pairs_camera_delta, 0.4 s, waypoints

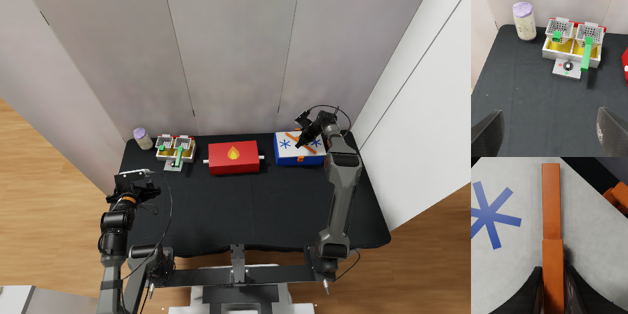R 309 -71 1175, -19 35 92, 70 -60 38, 14. L -327 97 853, -11 -31 95, 99 -15 6, 72. Camera 1042, -3 -55 -83

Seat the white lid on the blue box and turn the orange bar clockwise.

R: position x=+0 y=+4 z=+6 rotation rx=-0.5 ry=+0.0 rz=-0.2 grip=-14 | L: position x=+0 y=+0 z=+0 grip=+1
